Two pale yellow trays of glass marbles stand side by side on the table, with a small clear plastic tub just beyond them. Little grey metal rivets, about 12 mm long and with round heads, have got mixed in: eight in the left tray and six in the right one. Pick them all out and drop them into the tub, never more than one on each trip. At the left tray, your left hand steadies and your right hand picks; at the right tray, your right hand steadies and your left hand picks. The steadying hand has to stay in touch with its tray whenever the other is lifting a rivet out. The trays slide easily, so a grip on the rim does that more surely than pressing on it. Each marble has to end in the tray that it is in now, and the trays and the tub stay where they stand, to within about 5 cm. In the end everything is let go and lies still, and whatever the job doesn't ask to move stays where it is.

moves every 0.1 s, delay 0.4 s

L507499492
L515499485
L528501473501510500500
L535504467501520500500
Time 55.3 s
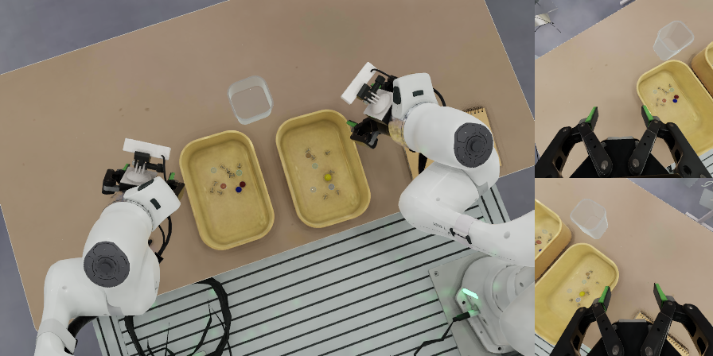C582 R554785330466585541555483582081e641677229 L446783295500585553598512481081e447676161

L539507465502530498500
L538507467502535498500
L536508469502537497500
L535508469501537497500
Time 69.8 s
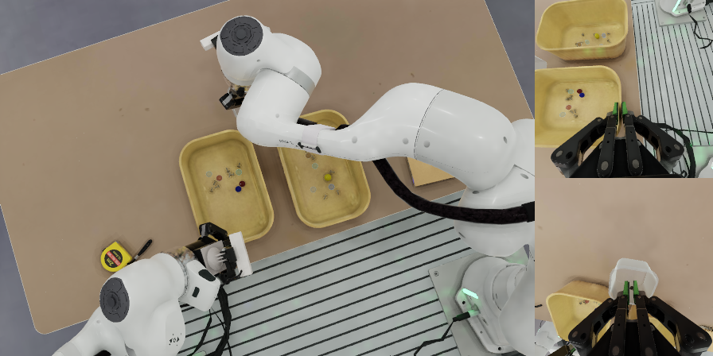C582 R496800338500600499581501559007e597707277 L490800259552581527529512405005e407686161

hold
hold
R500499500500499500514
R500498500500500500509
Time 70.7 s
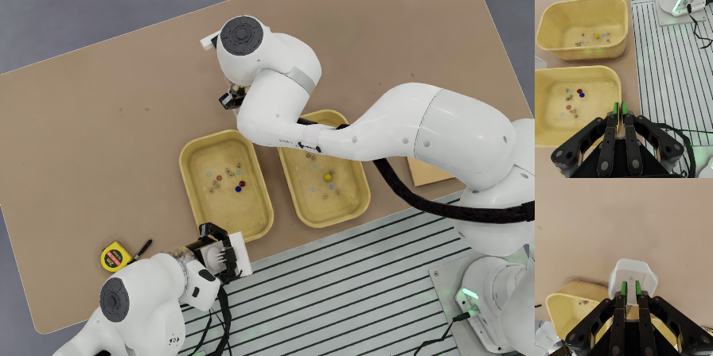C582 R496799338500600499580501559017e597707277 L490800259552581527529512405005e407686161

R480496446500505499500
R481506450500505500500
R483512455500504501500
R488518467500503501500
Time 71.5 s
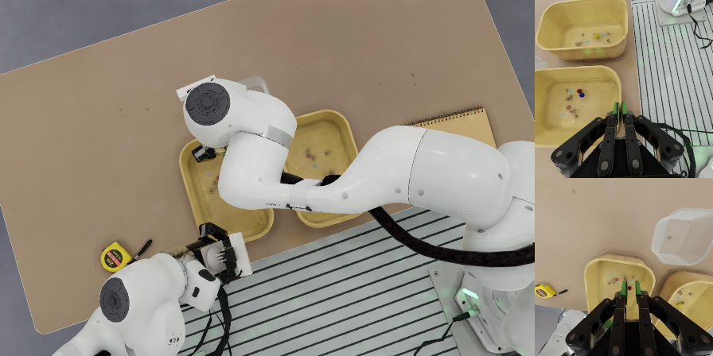C582 R484793307500600499585500552015e594701266 L490800259552581527529512405005e407686161

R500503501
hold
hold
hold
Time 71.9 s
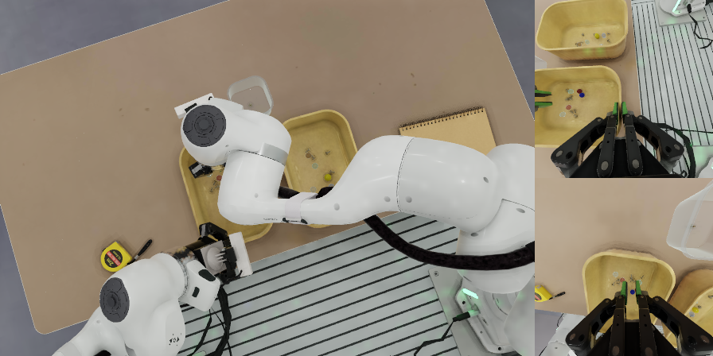C582 R482801301500600498586501551015e592702266 L490800259552581527529512405005e407686161

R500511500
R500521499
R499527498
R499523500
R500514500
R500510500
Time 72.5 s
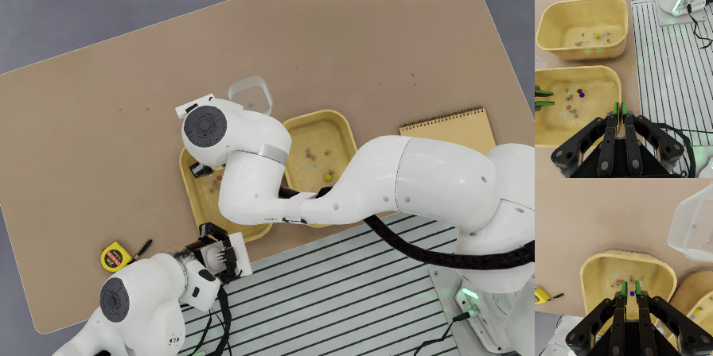C582 R482803301500600498586501551015e591703266 L490800259552581527529512405005e407686161

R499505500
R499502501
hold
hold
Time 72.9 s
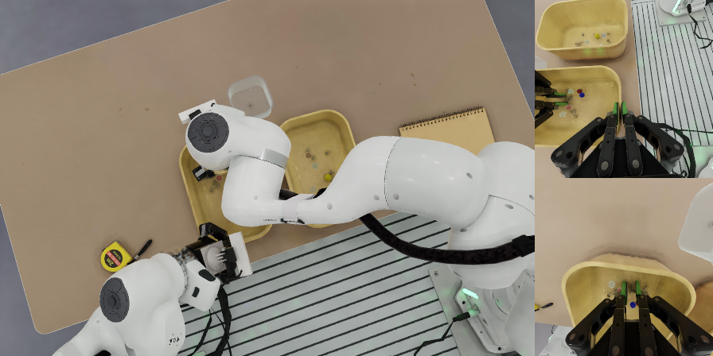C582 R482811301500600499586501551015e590705267 L490800259552581527529512405005e407686161

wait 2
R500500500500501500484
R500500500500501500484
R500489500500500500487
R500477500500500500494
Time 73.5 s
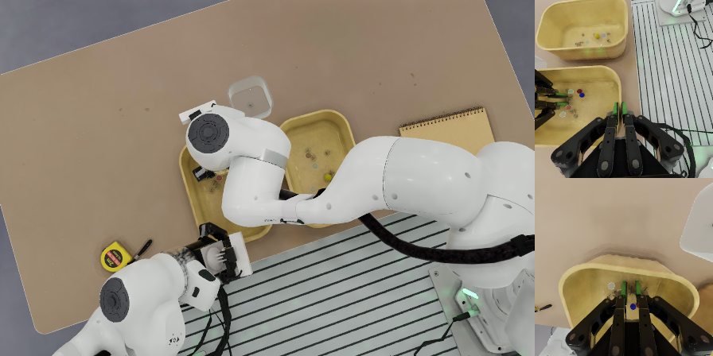C582 R482812301500600499586501551015e589705267 L490800259552581527529512405005e407686161

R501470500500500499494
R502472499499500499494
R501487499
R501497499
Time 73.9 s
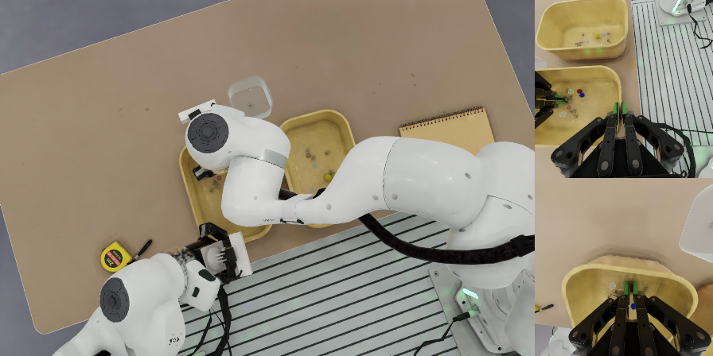C582 R482810302500600499586501551006e590705267 L490800259552581527529512405005e407686161

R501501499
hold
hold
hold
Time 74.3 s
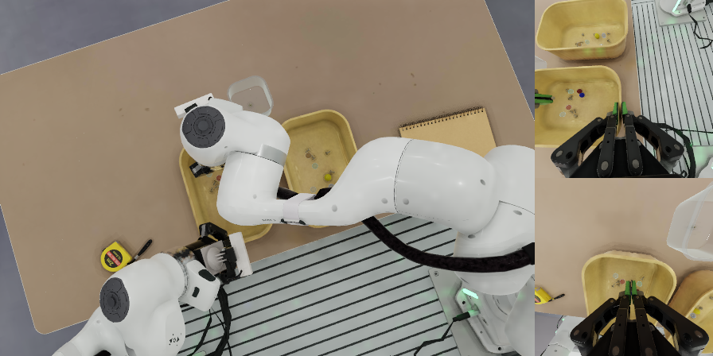C582 R482801302500600499586500551001e591703265 L490800259552581527529512405005e407686161

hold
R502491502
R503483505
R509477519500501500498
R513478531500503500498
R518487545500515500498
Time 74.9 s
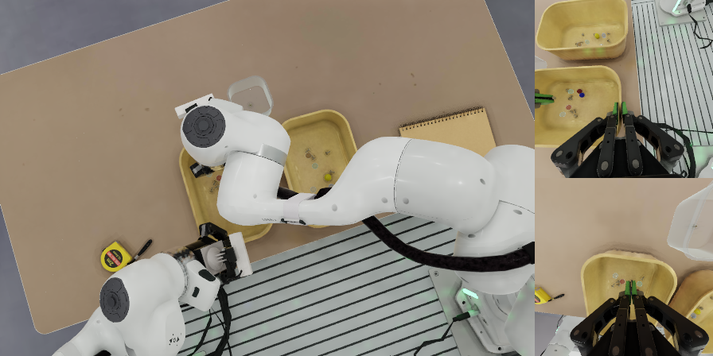C582 R482801302500600499586500551001e592702265 L490800259552581527529512405005e407686161

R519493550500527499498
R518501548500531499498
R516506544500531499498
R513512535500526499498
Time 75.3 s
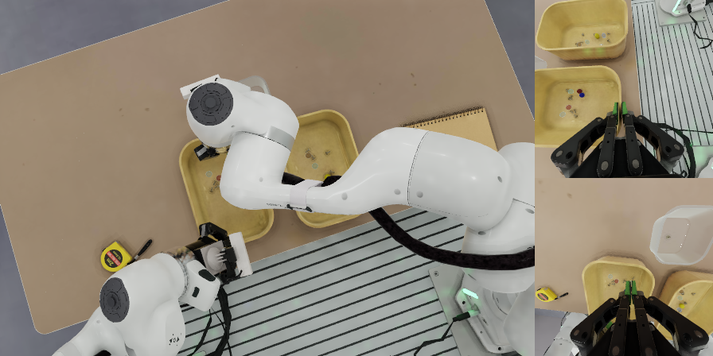C582 R486793311500600499589501545001e594701266 L490800259552581527529512405005e407686161

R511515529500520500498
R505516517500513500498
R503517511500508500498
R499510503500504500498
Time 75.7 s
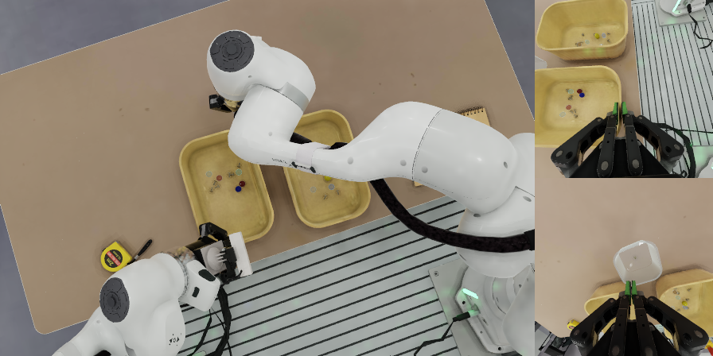C582 R494793331500600499600500503001e595703271 L490800259552581527529512405005e407686161

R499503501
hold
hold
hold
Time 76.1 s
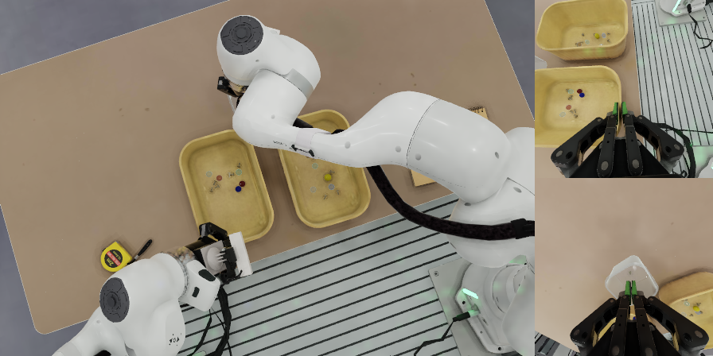C582 R497800338500600498599500486001e594706274 L490800259552581527529512405005e407686161

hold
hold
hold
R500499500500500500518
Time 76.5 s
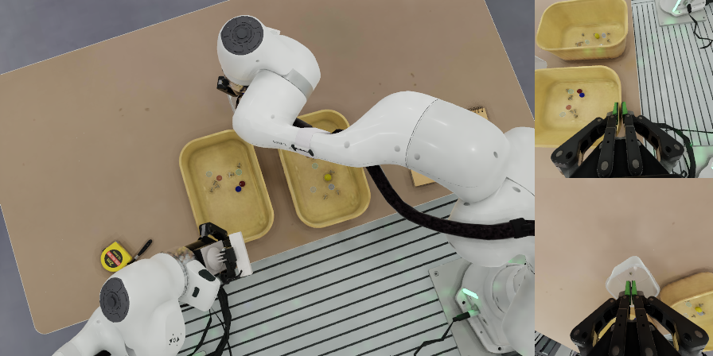C582 R496800338500600498599500485001e594706274 L490800259552581527529512405005e407686161

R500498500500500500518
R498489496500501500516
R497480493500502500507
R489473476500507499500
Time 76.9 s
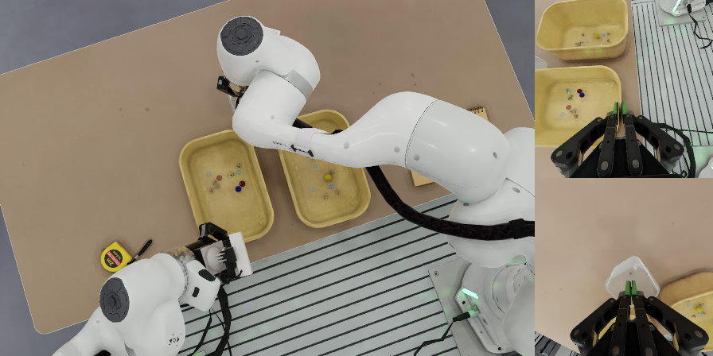C582 R496800338500600498599500485002e594706273 L490800259552581527529512405005e407686161

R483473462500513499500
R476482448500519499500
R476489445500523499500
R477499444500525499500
